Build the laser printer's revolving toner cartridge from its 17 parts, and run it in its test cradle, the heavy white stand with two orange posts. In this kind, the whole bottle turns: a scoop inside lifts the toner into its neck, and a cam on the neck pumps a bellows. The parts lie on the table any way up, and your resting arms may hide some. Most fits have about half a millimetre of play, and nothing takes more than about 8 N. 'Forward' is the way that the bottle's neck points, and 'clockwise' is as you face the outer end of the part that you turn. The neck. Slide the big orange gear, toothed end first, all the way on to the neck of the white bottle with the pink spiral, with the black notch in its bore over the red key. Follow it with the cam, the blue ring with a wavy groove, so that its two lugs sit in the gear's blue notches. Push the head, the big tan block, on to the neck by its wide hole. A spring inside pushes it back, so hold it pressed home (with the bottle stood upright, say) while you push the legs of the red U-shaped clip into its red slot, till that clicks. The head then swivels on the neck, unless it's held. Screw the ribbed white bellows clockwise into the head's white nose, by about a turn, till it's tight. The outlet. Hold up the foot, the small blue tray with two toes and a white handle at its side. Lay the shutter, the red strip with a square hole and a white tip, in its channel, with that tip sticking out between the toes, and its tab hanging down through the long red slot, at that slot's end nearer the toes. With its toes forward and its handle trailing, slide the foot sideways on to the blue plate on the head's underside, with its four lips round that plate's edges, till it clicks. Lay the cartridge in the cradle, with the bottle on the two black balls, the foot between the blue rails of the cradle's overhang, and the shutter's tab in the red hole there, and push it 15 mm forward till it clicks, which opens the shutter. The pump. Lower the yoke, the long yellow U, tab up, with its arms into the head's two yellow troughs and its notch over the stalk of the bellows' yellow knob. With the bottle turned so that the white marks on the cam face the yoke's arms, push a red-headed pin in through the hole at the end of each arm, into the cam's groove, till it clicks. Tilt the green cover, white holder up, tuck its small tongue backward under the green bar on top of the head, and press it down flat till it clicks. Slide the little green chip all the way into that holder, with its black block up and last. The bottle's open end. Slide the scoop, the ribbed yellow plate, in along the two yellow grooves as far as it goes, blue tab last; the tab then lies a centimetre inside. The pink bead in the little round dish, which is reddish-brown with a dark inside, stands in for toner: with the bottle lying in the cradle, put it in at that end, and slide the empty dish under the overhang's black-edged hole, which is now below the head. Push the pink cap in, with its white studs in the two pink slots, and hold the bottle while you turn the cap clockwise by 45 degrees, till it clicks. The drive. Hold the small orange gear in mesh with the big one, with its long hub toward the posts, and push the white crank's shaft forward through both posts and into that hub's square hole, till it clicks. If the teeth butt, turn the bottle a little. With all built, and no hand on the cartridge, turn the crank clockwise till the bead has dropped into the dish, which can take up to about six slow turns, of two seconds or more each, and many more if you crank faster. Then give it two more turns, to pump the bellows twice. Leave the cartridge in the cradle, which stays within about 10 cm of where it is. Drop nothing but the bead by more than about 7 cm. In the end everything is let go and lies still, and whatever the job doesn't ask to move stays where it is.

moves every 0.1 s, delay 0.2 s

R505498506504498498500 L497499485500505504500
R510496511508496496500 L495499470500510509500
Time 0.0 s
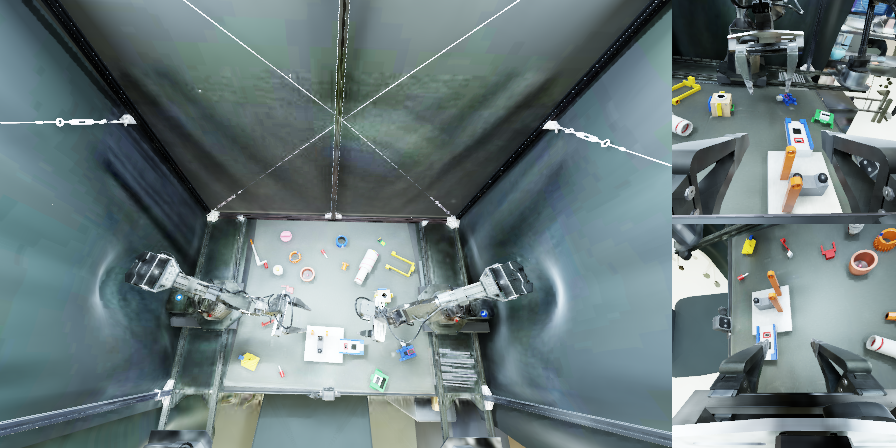C564 R530774285433574492513522597064 L488761284596525484513515598064

R509496510507497496500 L496495469499509507500
R510495510507496496500 L494488466499510507500
R512494510508494495500 L492486463500511508500
R509494508506496496500 L493486469500510506500
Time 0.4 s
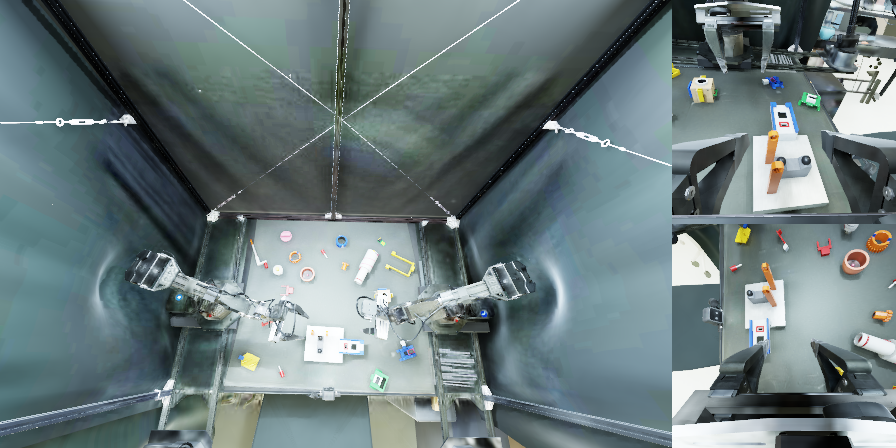C564 R533774288437578496511514598064 L486764276590535476520516597064

R510493507505495496500 L489485469500510507500
R511492506506493495500 L485484468501511508500
R508492505504495496500 L487484472501509507500
R509491503504494496500 L483483473502509507500
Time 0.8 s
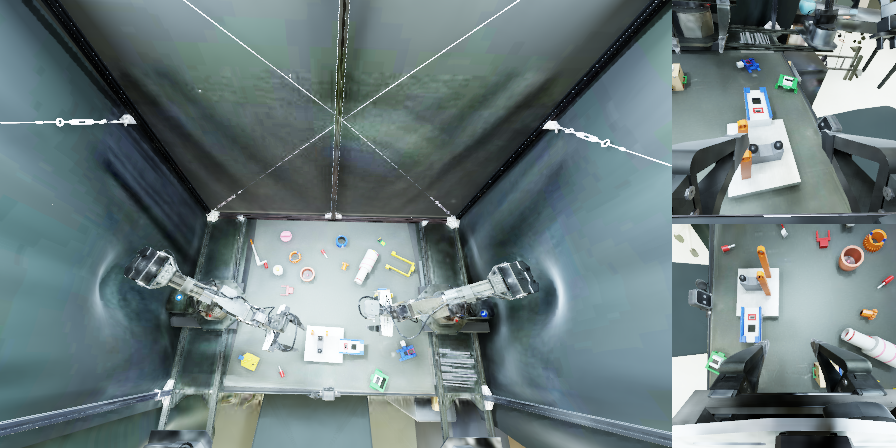C564 R538774291443582498504505600064 L482762266582546466529517594064

R511490503505492496500 L479481473504510508500
R508491503503493497500 L482482477503509506500
R508491502503493496500 L478480479504508507500
R510490501503492495500 L473478481505508509500
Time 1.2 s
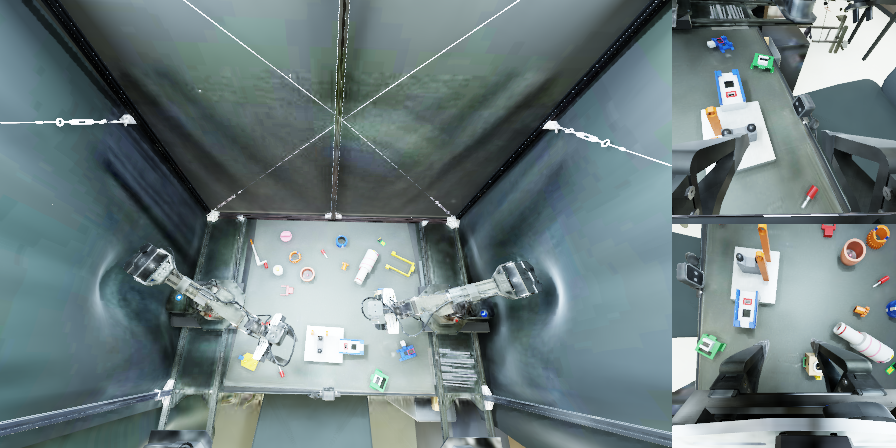C564 R543773292449586499496499600064 L475760257571557459538518591064

R508491499502493497500 L477479483504507506500
R509491499501492497500 L475478487505507506500
R511491499502490496500 L471476490506507507500
R508492499501493496500 L476478492505505506500
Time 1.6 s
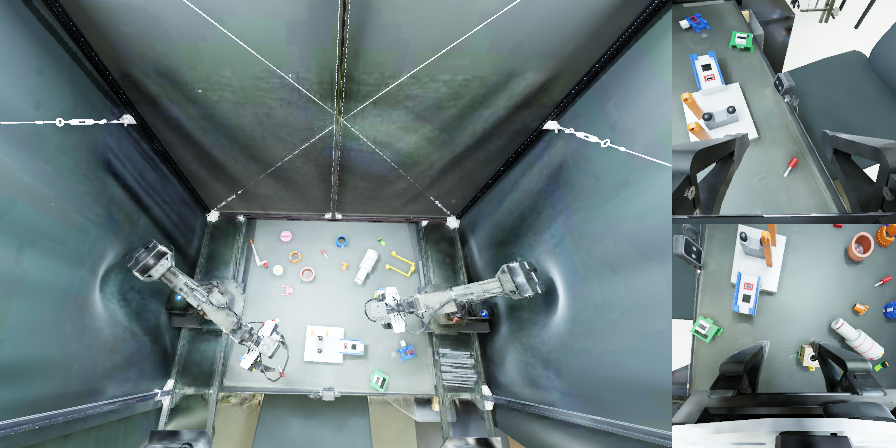C564 R548772293455589498487496599064 L466757252560568458544516589064

R508491497501492497500 L474477495505505506500
R510490497501490497500 L470475499507505506500
R508490497500492498500 L475476499505504504500
R509491496500492497500 L474476502506503504500
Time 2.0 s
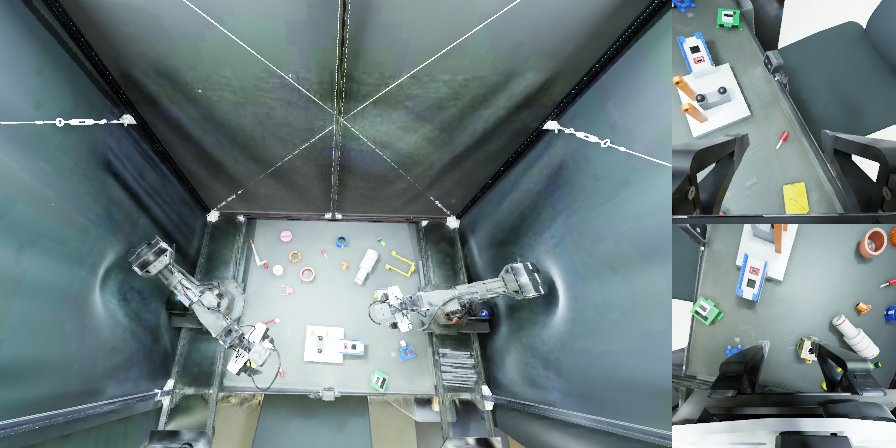C564 R553771292460592495476495597064 L456753250550577461548512587064

R510490495500490497500 L472475507507503505500
R507491496500491498500 L476478505506502504500
R508491495499491498500 L476476508506502504500
R510490495499489497500 L473475512507502504500
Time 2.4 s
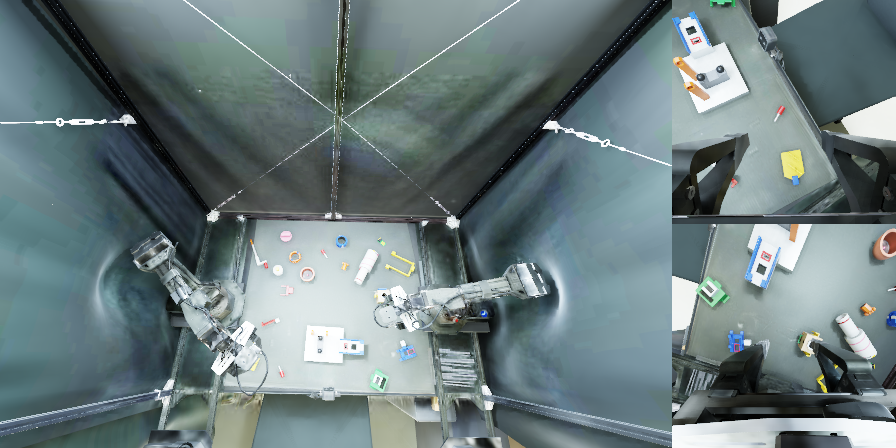C564 R558770291465593492465495593064 L446747252543584467551508586064

R507491495499491498500 L479478511505501503500
R507491495498491498500 L479478511505500502500
R507491494498491499500 L480478514505500502500
R507490494498491499500 L480478513505501502500
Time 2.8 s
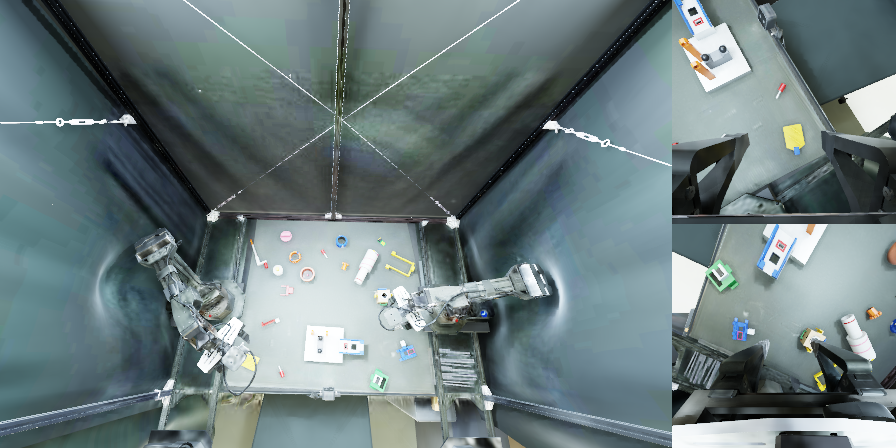C564 R562768289470595487454497589064 L437742256537589474552503585064

R503492495499494500500 L488484508503500501500
R501492496499495500500 L491486507502499501500
R501493496499495500500 L492487507502499501500
R501493496499495500500 L491487507502500501500
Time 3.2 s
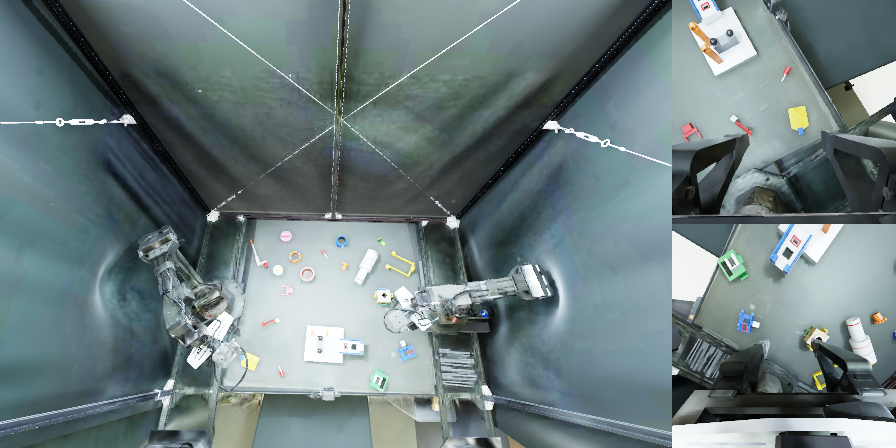C564 R566767288474595484446499584064 L431737261534592480552499585064

R500493496499496500500 L492488506
R499494497499497500500 L494489505501500500500
R499494497499497500500 L495490504
R499493497499496501500 L495490503501499500500
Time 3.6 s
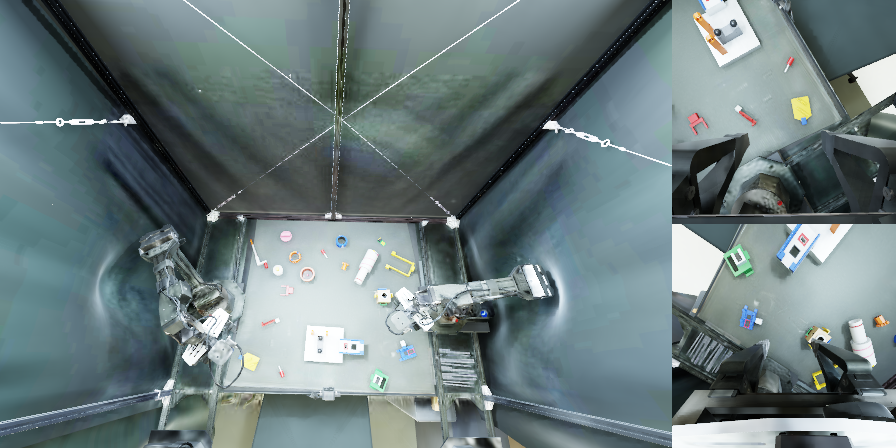C564 R567767287476595482442500582064 L428735263532593483552497585064

R499493497499496501500 L495490503
R499494497499497501500 L496491503501499500500
R498495497 L498493501
R496495498 L499494499
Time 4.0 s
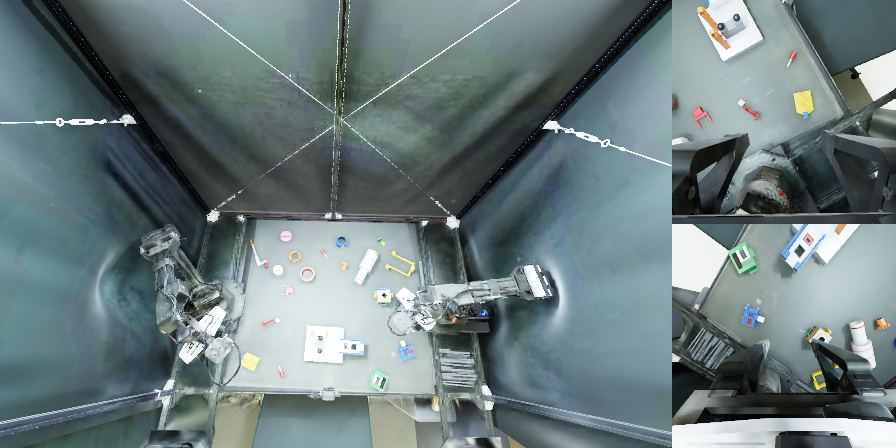C564 R569766286477595481439501580064 L426733265531594486552496585064

R496495498 L500494498
R496495498 L500495499
R496495498 L501495499
R496496498 L501495499
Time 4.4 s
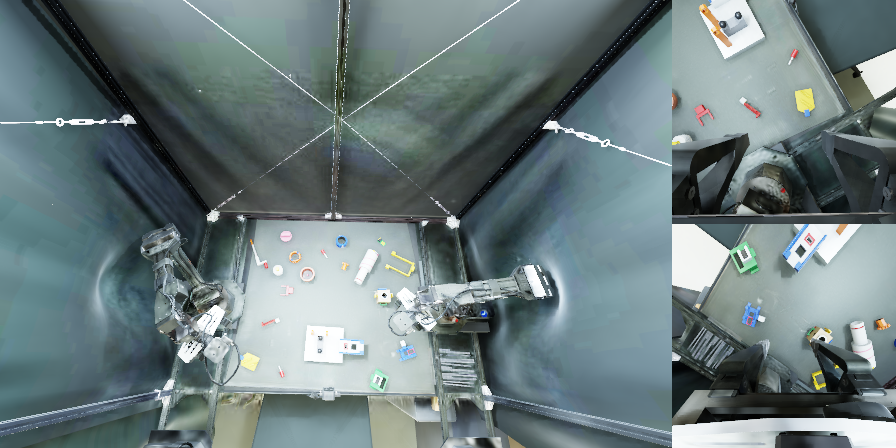C564 R569766286477595481439501579064 L426733266531594487552495585064

R496496498 L501495499
R496496498 L500495498
R496496498 L500495498
R496496498 L500496499
R496496498 L501497499
R498498499 L501497499
L501497499
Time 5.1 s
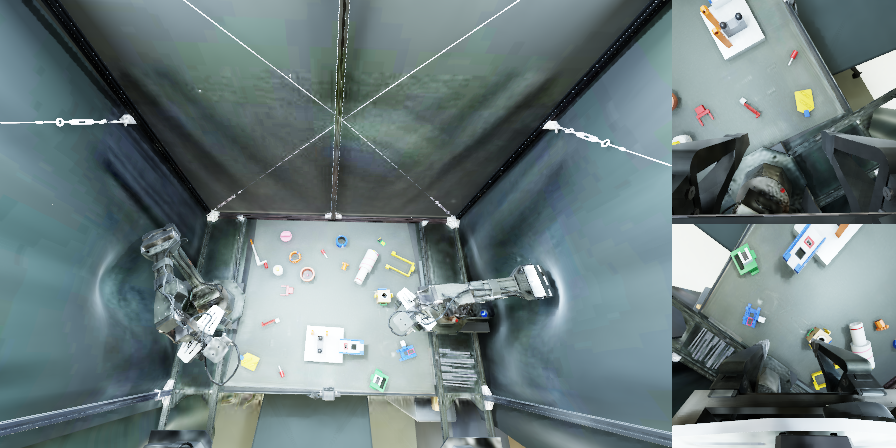C564 R568765286476595480439501579064 L426732266531594486552495586064

L501497499
L501497499
L500497498
L500497498
L501498499
hold
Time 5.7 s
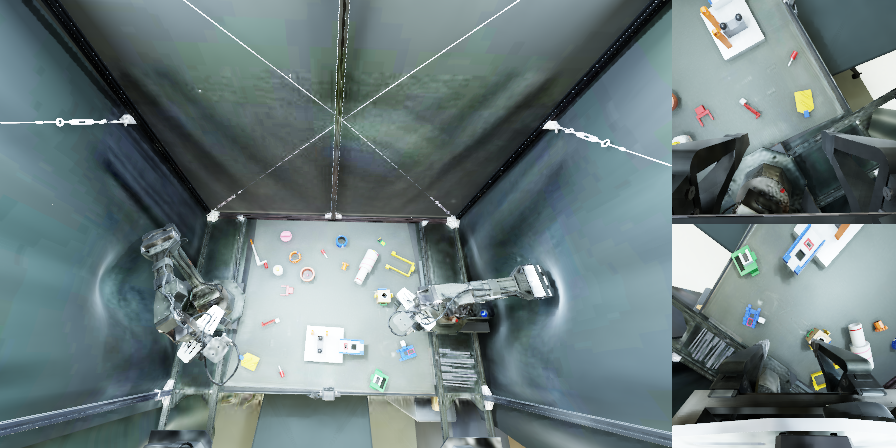C564 R568765286476595480439501579064 L426732266532594486551495586064

hold
hold
hold
hold
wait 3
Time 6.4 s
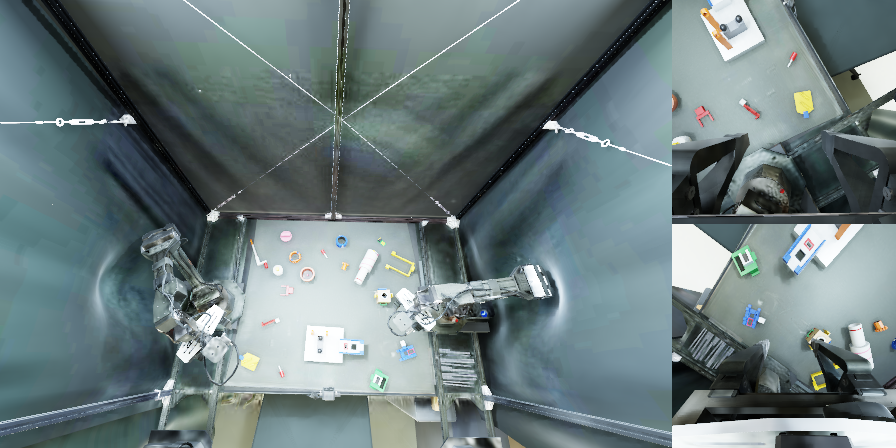C564 R568765286476595480439501579064 L426732266532594486551496586064

R496501508500508499500
R494501516500516498500
R491501522500522498500
R491500523501522498500
R492500524501522499500
R493500524501522499500
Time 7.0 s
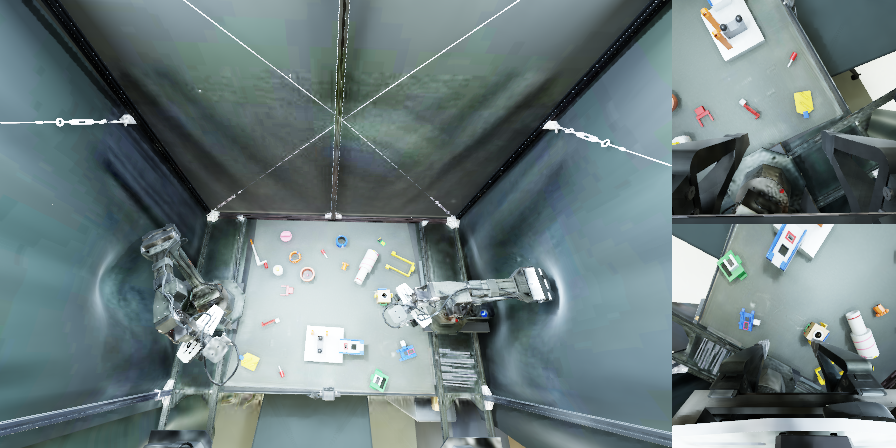C564 R566765291475596484454503589064 L426732265532594486551496586064

R493499525501523499500
R494500525501523499500
R495500525501522500500
R496500525501522500500
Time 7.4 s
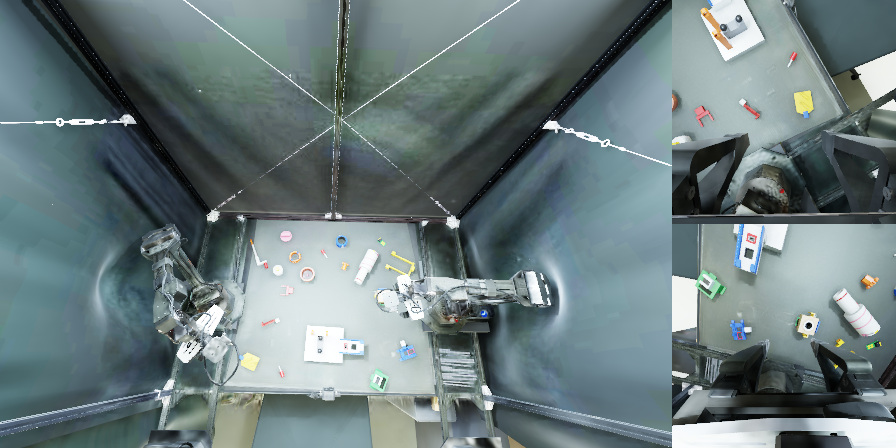C564 R564765301474596492480503598064 L426732265532594486551496586064

R497499526501522500500
R497499526501522500500
R498499526501522501500
R499499527502523501500
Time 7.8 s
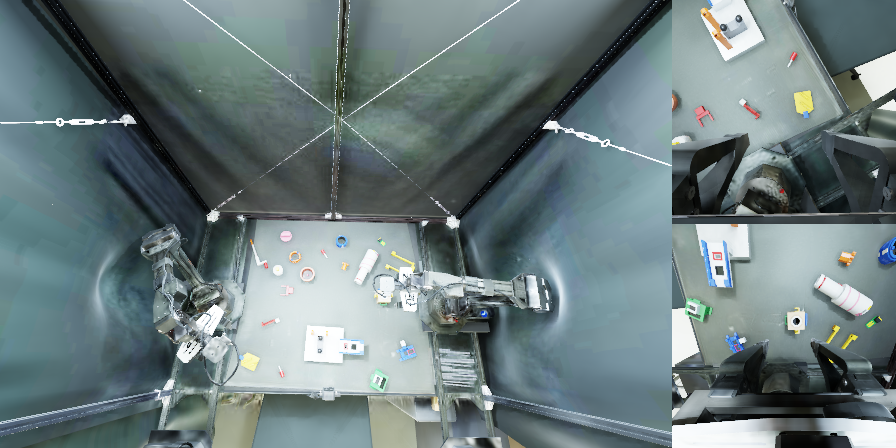C564 R564766310474597499507503600064 L426732265532594486551496586064

R500498527502523501500
R500498527501522501500
R501499527501522501500
R503499527502522501500
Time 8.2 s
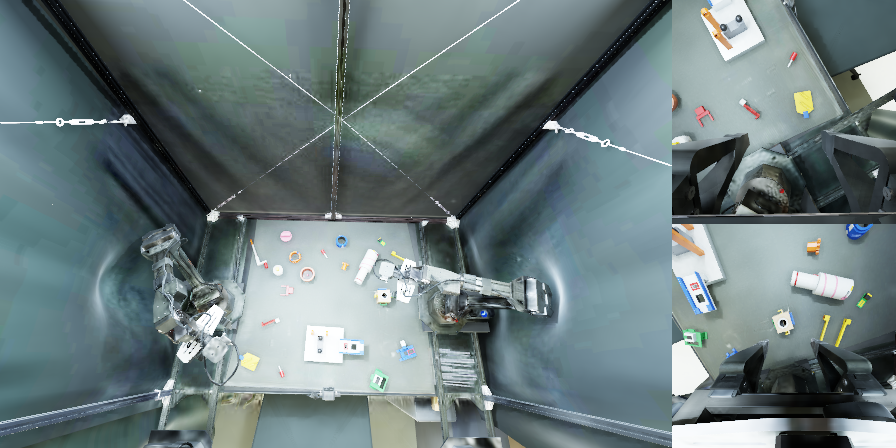C564 R564766320475597507535502594064 L426732265532594486551496586064

R503498527502522501500
R504498527502522501500
R505498526502521502500
R505498522502518502500
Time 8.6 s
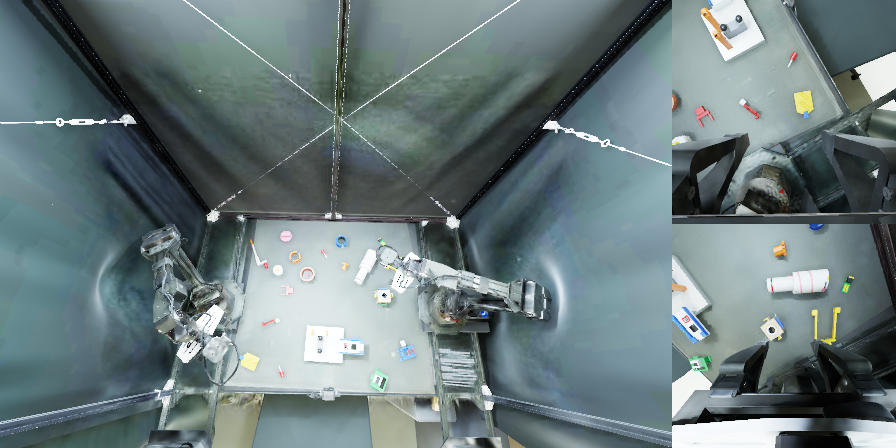C564 R566766329478596514559502581064 L426732265532594486551496586064

R504498519502515502500
R502498512502509501500
R502498510502507501500
R502497510502507501500
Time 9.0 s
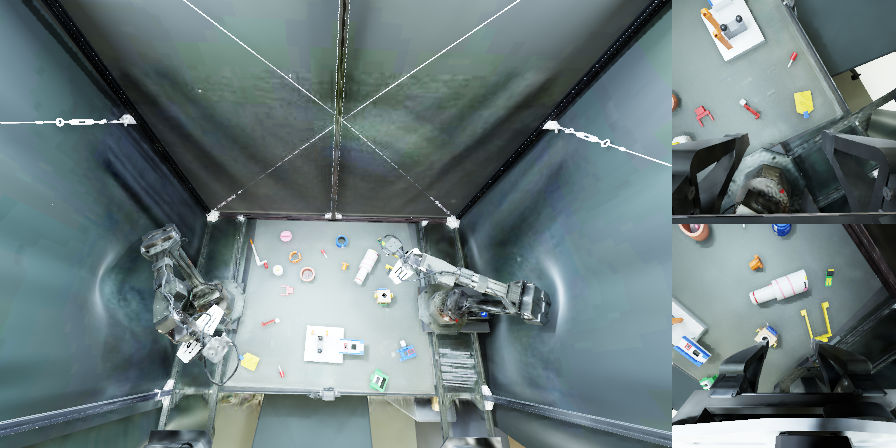C564 R568766336480596519574502567064 L426732265532594486551496586064

R502497511502508501500
R503498511501508501500
R503498510501508501500
R503498510502508501500
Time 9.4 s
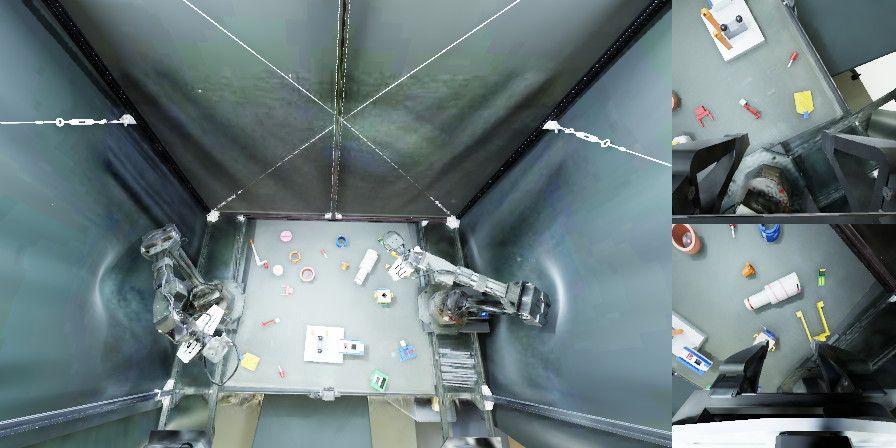C564 R569765339481596521579502561064 L426732265532594486551496586064

R502498507502505501500
R501498505
R500498504
R500498503
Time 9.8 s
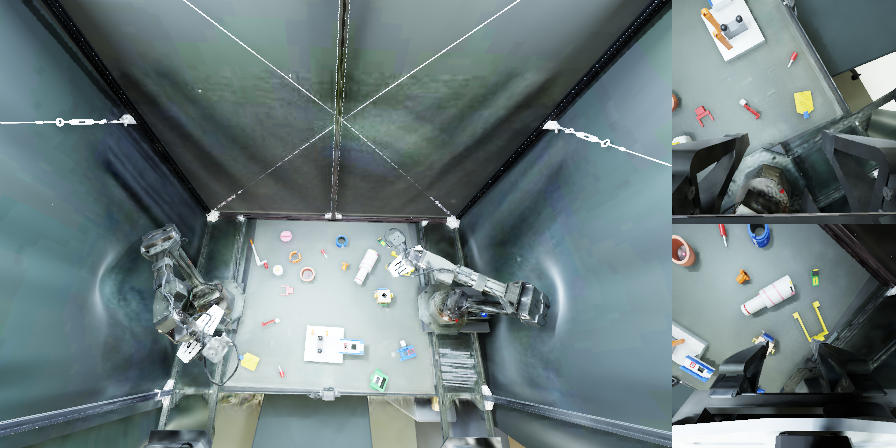C564 R570765341482596523583502555064 L426732265532594486551496586064

R500498502
R501498502
R500498502
R500498502
R500498502
R500498502
R500498502
R500498502
R500498502
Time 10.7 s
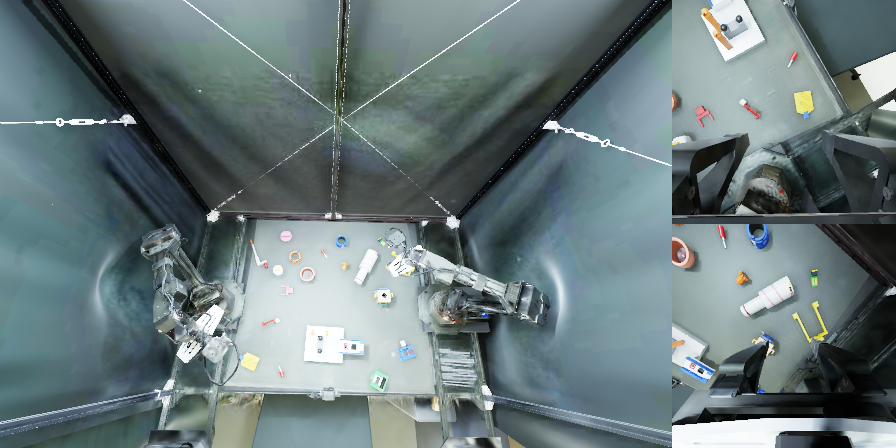C564 R570765341482596524584502555064 L426731265532594486551496586064

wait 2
R486497503501494502500
R471495506501487503500
R470496506501487503500
R468496506502486503500
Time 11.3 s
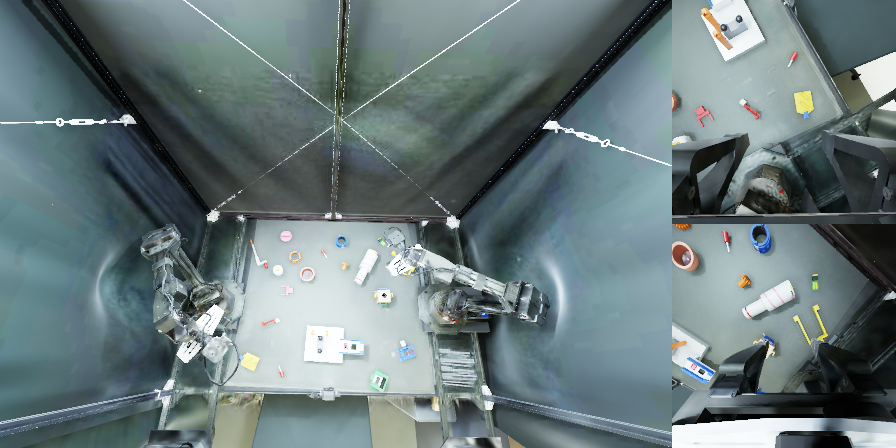C564 R568764343480595524581503558064 L426731265532594486551496586064

R464496507502484504500
R468496505502486504500
R466496504502487504500
R462495506503485504500
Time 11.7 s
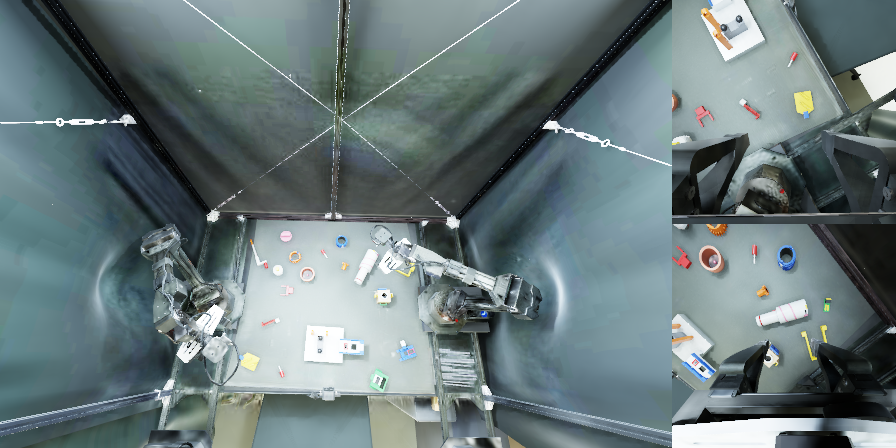C564 R555763345472593522570504571064 L426731265532594486551496586064

R467497503503486504500
R465497502504486504500
R462497503504485505500
R466497502504487504500
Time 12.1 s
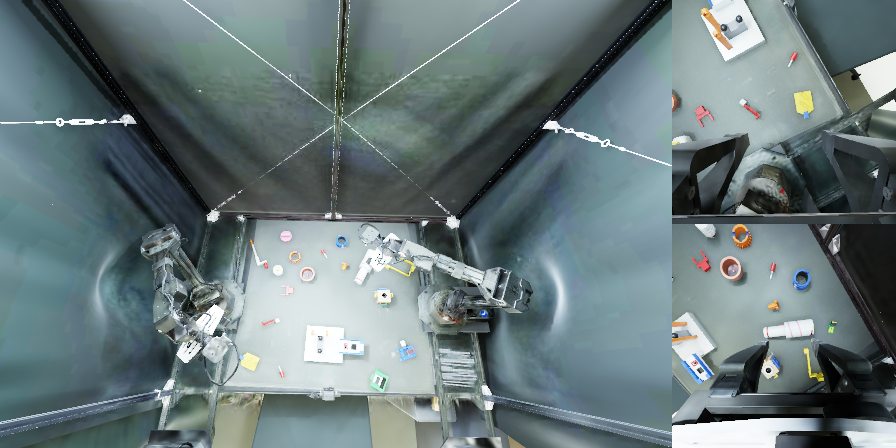C564 R544762348465591521558503582064 L426731265532594486551496586064

R465496503504487505500
R461497503505485505500
R466497501504487505500
R465498501505487505500
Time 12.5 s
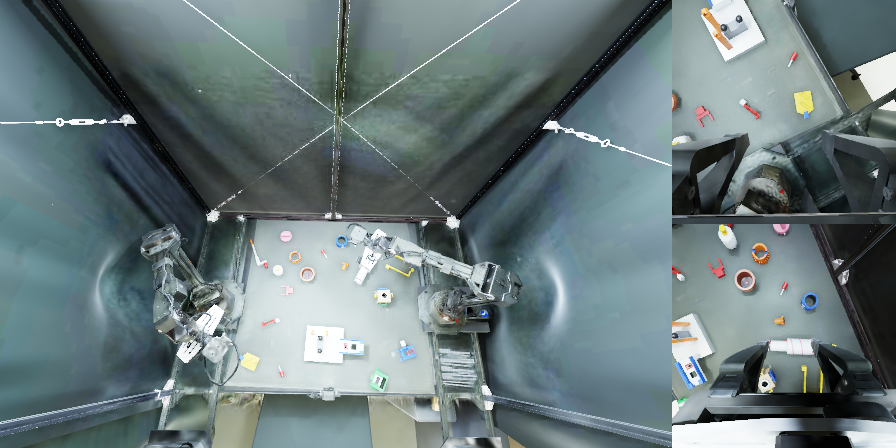C564 R531761351458589520544500590064 L426731265532594486551496586064

R461497502506485506500
R466498501505487505500
R465498501506488505500
R461497502508487506500
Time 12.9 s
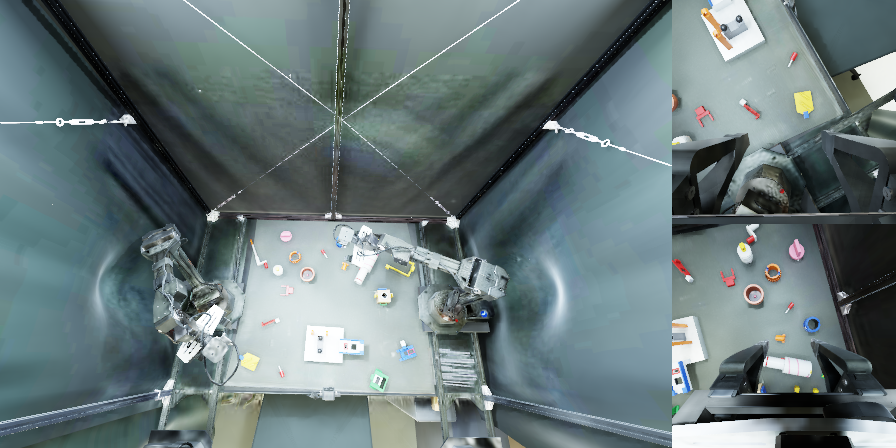C564 R519761353451585519529495596064 L426731265532594486551496586064

R466498500506488505500
R465497500507488506500
R466498501507489506500
R467498501507489506500
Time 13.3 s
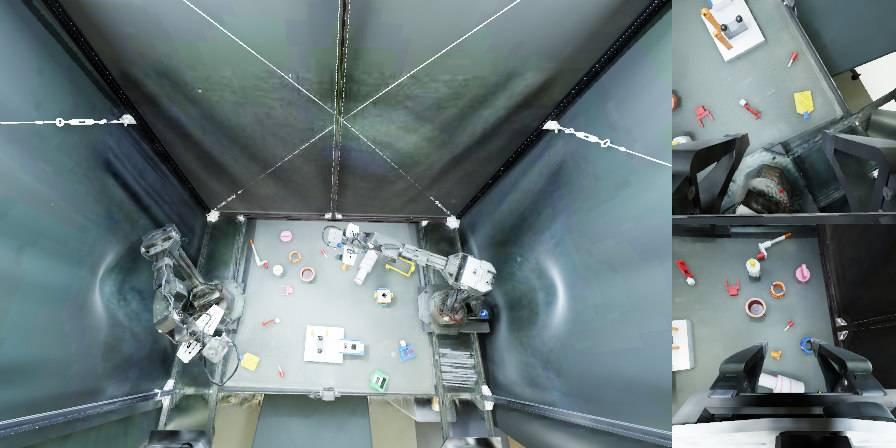C564 R507762355445581519516488598064 L426731265532594486551496586064

R478495498504493504500
R482495497504494504500
R482495497504494504500
R482496497504494504500
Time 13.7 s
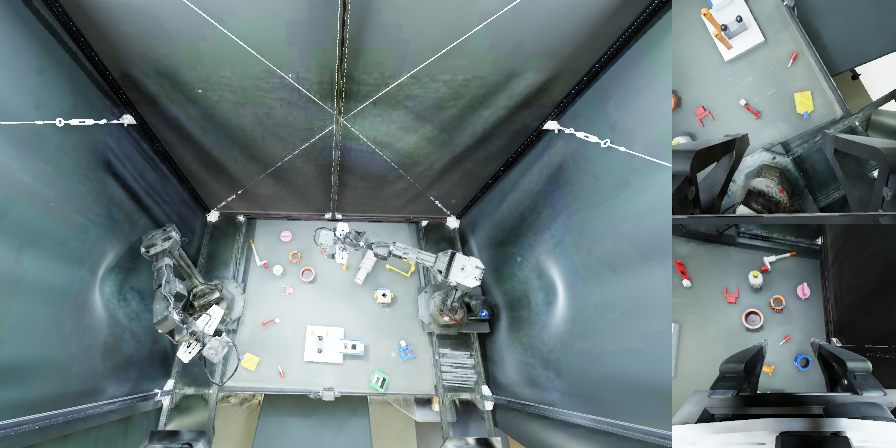C564 R498763357440578519506481598064 L426731265532594486551496586064

R484495496503495504500
R486494496503496503500
R488494496503496503500
R489493495503496503500
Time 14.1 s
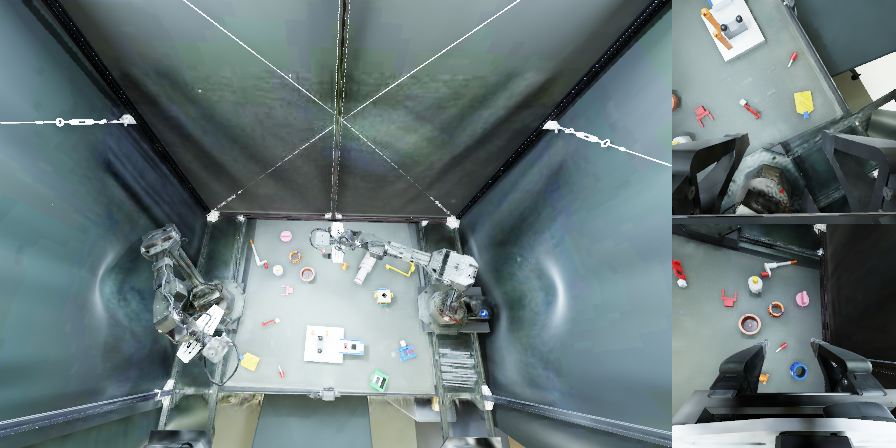C564 R493764358437575519502477597064 L426731265532594486551496586064

R489493495502496503500
R489493495502496503500
R492493495501497503500
R495492494
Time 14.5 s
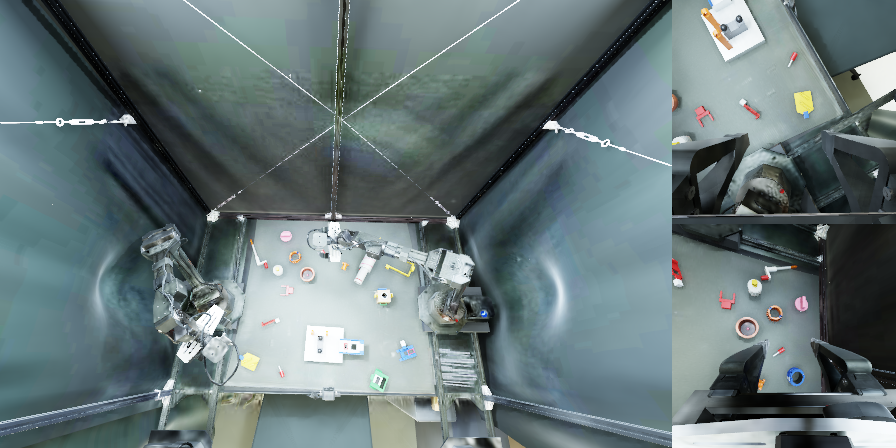C564 R490764359435574519499474597064 L426731265532594486551496586064

R497491494
R498492494
R498492494
R498492494
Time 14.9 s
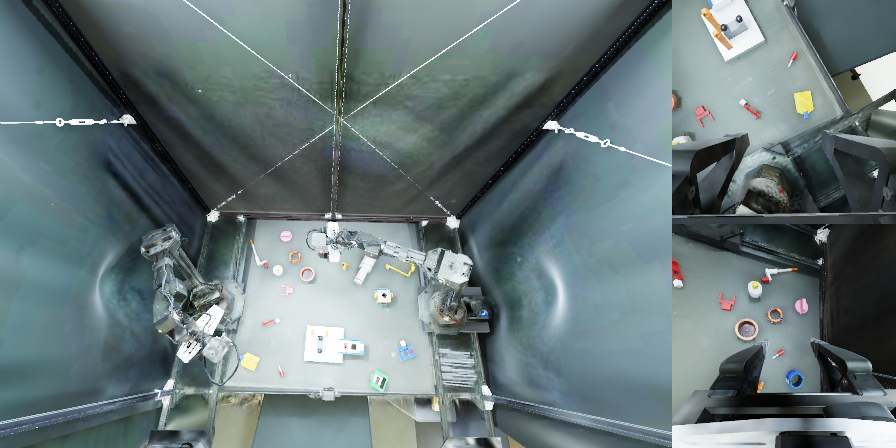C564 R489764359435573518498474596064 L426731265532594486551496586064

R498492494
R498492494
R498492495
R499492497
R499493499
R499493499
R500494499
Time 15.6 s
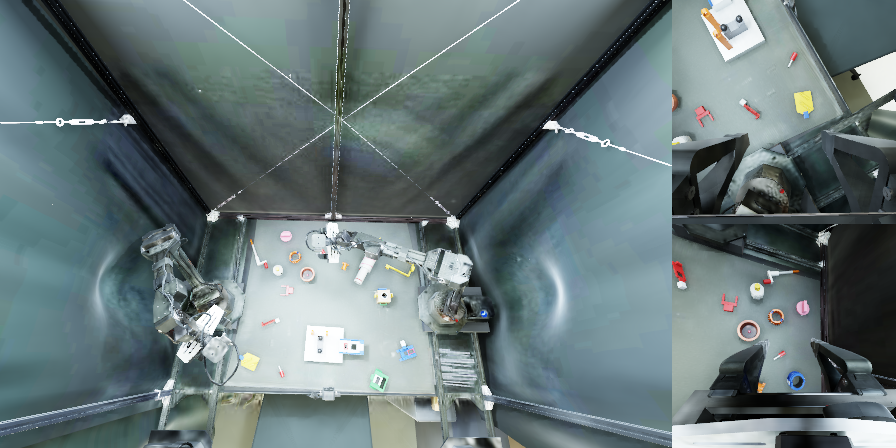C564 R488764358434573518497474596064 L426731265532594486551496586064

R500494499
R500494499
R500494499
R500494499
R500495499
R500498500
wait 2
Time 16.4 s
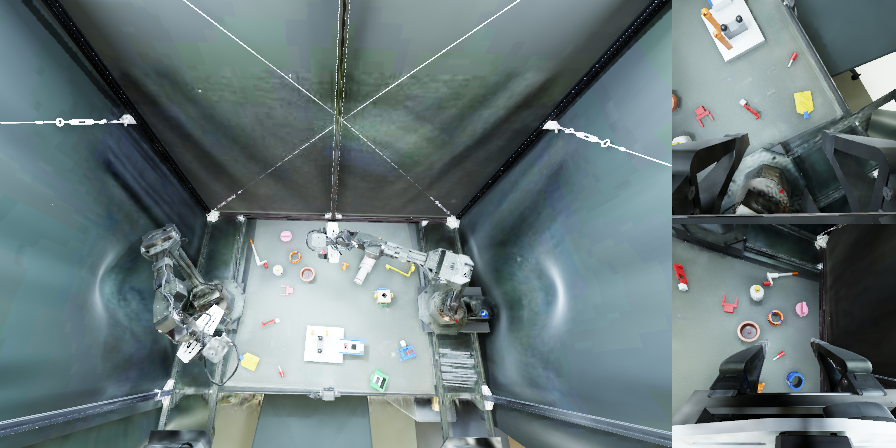C564 R488763358433572518497473596064 L426731265532594486551496586064

hold
R495500485497502500500
R491500471494503501500
R491500471494502501500
R492501468494502501500
R493503467492503501500
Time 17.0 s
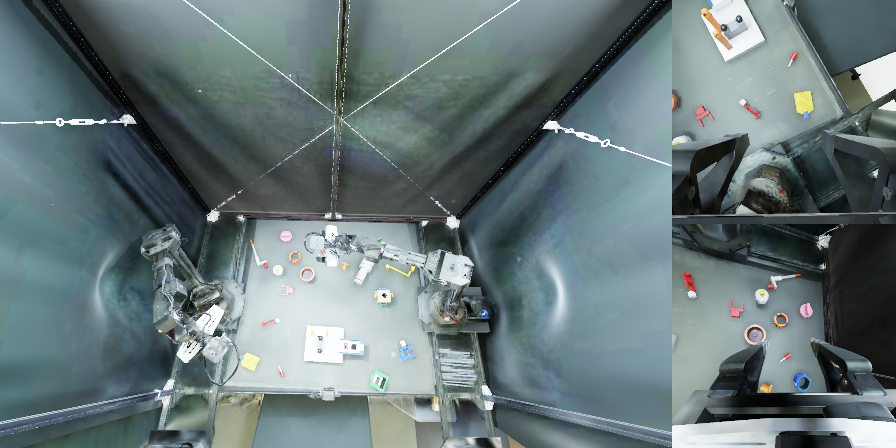C564 R486762352433572516500478597064 L426731265532594486551496586064

R495504473494502500500
R496506469494502500500
R497506467492504500500
R498506472493503499500
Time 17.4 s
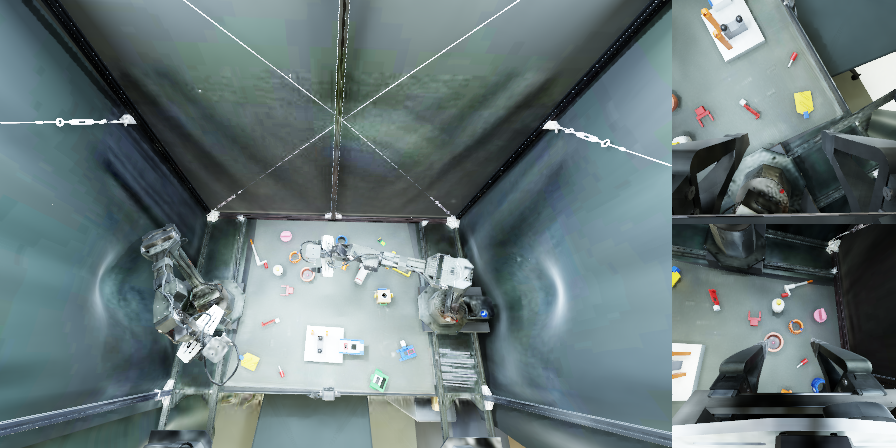C564 R483761342432572512503486599064 L426731265532594486551496586064

R499507469493502499500
R499508467493503499500
R500507472494502499500
R500507468494502499500
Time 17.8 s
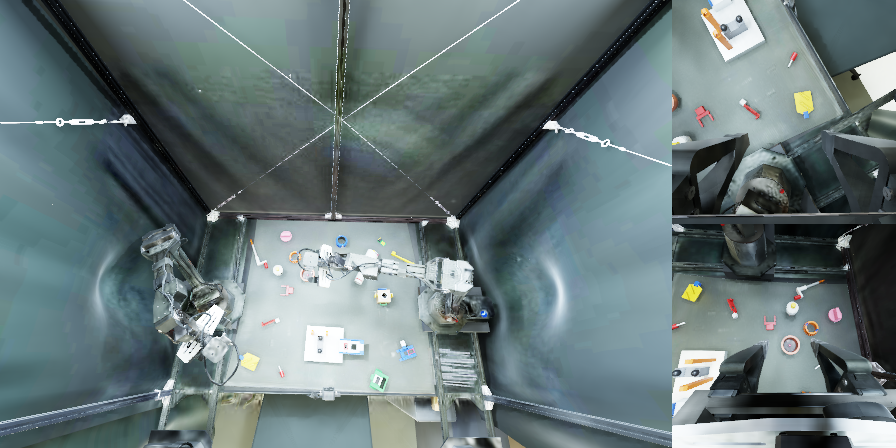C564 R481762331431572508507495600064 L426731265532594486551496586064

R501507466492503499500
R502507473494502499500
R502507470494502499500
R503508466493503498500
